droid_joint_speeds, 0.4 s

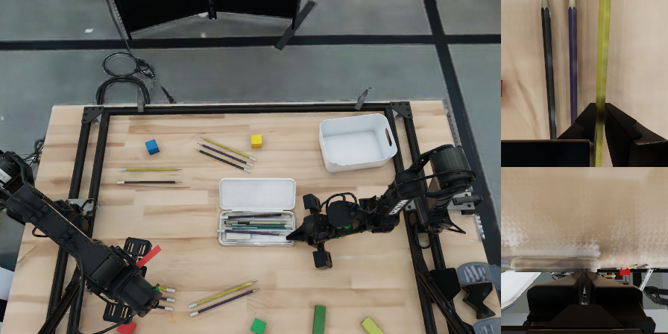R joints 5 106 14 63 1 0, -35 -108 20, -8 87 -49, -100 -9 0, 0. L joints -39 88 47 -49 -1 151, -149 277 39, 2 1 -100, 98 -18 1, 5. Camera -302 -3 1035, 42 0 -91, -2 -100 -1

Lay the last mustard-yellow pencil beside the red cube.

[0.00, 0.01, 0.00, 0.01, 0.00, 0.00, 1.00, 0.00, 0.08, -0.08, 0.17, 0.00, 0.00, 1.00]
